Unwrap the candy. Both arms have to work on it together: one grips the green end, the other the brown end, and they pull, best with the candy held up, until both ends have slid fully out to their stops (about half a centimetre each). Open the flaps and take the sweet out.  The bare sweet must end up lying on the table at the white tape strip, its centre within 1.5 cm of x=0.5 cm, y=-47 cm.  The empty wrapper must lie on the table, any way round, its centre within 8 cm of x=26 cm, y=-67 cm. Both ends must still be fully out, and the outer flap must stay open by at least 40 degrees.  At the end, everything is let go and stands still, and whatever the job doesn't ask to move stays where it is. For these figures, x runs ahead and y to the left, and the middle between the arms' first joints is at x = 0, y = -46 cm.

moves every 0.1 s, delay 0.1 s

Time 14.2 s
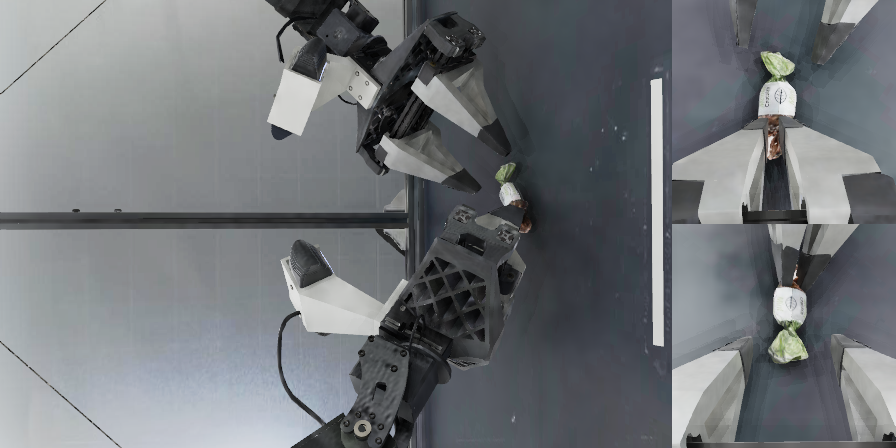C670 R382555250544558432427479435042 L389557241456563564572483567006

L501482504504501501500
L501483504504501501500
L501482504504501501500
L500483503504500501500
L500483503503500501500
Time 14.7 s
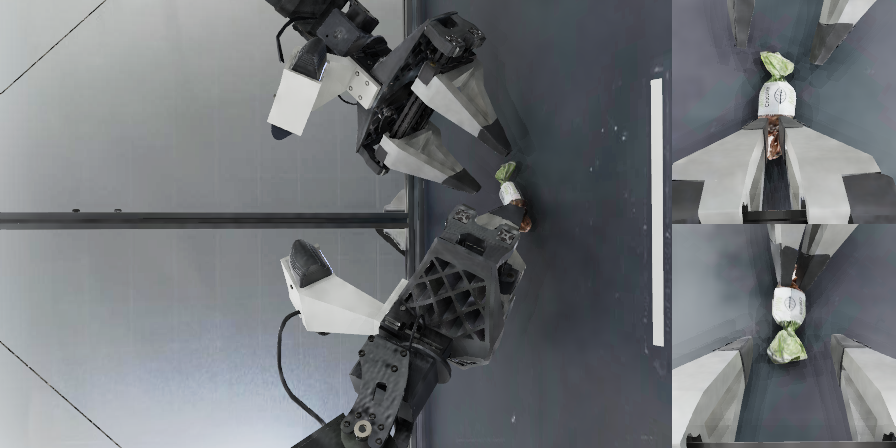C670 R382555250544558432427479435042 L389557241456563564573483566006

L500482503504500501500
L501483504504500501500
L501482504504500501500
L501482504504500501500
L501483504504500501500
L501482504504501501500
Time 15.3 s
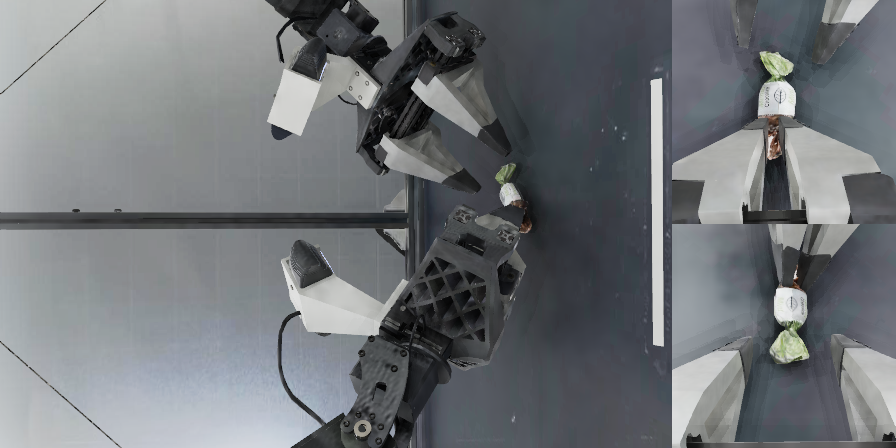C670 R382555250544558432427479435042 L389557241456563564572483567006

L501482504504501501500
L501483503504500501500
L501483503504500501500
L500482504504500501500
L501482504504500501500
L501481504504500501500
L501479504504500501500
L501477504504501501500
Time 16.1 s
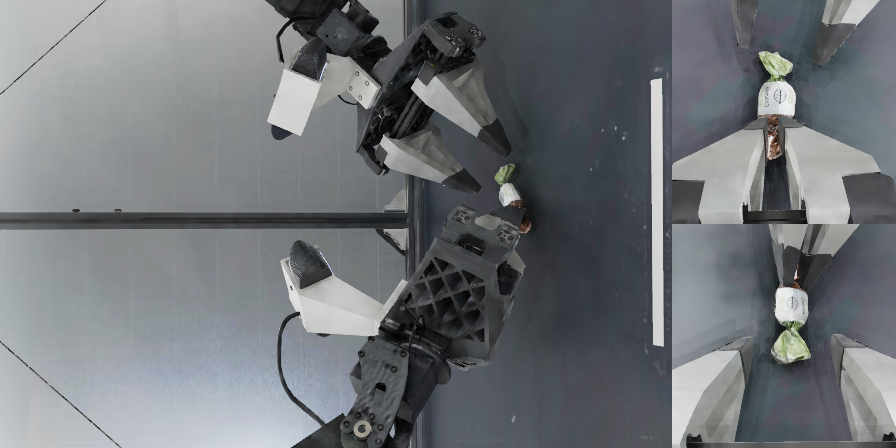C670 R382555250544558432427479435042 L389557241456563564572483567005

L500476504503501501500
L501479503503501501500
L500481503504500501500
L500482504504500501500
L500482503504500501500
